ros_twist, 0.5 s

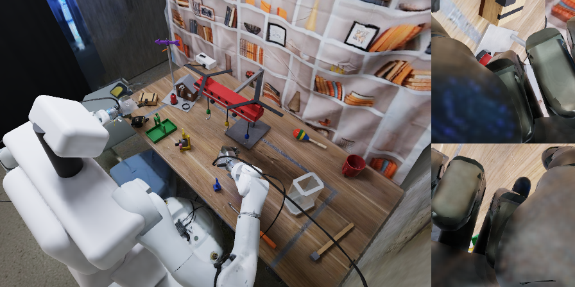R 457 -133 180, 73 11 -67, 6 -99 -10, 22, tips -41 -145 241, -40 -175 241, -18 -139 143, 9 -133 147, 29 -139 138. L 357 493 95, 35 40 -84, 91 5 41, 77, tips -21 131 234, -22 220 233, 1 151 133, 23 148 131, 42 154 122. Camera -56 -562 1185, 42 43 -80, 72 -70 0

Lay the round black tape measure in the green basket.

right_twist: {linear: {x: 0.000, y: 0.000, z: 0.000}, angular: {x: 0.00, y: 0.00, z: 0.00}}
right_gripper: {position: 0.024}
right_thumb: {thumb_x: 0.000, thumb_y: 0.000, thumb_z: 0.000}
right_index: {index_x: 0.000, index_y: 0.000, index_z: 0.000}
right_middle: {middle_x: 0.000, middle_y: 0.000, middle_z: 0.000}
right_ring: {ring_x: 0.000, ring_y: 0.000, ring_z: 0.000}
right_little: {little_x: 0.000, little_y: 0.000, little_z: 0.000}
left_twist: {linear: {x: -0.041, y: -0.016, z: -0.015}, angular: {x: 0.36, y: 0.09, z: -0.59}}
left_gripper: {position: 0.080}
left_thumb: {thumb_x: 0.000, thumb_y: 0.000, thumb_z: 0.000}
left_index: {index_x: 0.000, index_y: 0.000, index_z: 0.000}
left_middle: {middle_x: 0.000, middle_y: 0.000, middle_z: 0.000}
left_ring: {ring_x: 0.000, ring_y: 0.000, ring_z: 0.000}
left_little: {little_x: 0.000, little_y: 0.000, little_z: 0.000}
